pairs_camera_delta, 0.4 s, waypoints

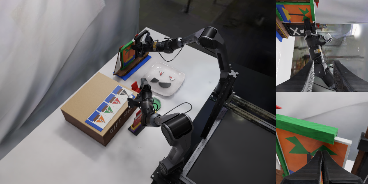R -26 -276 1449, -92 -6 40, 30 -76 58, 0. L 28 -46 1183, -10 -79 61, -1 -61 -79, 26. Camera 1158, 0 -61 -79

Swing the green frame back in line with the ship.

R: position x=+2 y=+3 z=+0 rotation rx=-0.6 ry=+1.1 rz=-0.7 | L: position x=+0 y=-1 z=+0 rotation rx=+0.0 ry=-0.1 rz=+0.0 grip=+1
